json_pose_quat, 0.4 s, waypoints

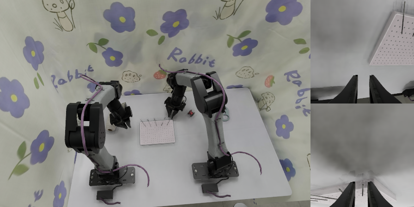R 295 -64 24, -40 24 -89, -50 -86 0, 13. L 217 160 94, -25 -27 -93, 26 -94 21, 13. Camera -149 37 898, 52 -2 -86, -6 -100 -1
{"right": {"position": [0.295, -0.064, 0.024], "rotation": [0.064, -0.938, 0.253, 0.230], "gripper": 0.013}, "left": {"position": [0.217, 0.160, 0.094], "rotation": [0.123, 0.976, 0.114, -0.142], "gripper": 0.013}}

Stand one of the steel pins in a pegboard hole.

{"right": {"position": [0.293, -0.066, 0.018], "rotation": [0.061, -0.937, 0.253, 0.234]}, "left": {"position": [0.218, 0.160, 0.093], "rotation": [0.120, 0.976, 0.112, -0.142], "gripper": 0.012}}
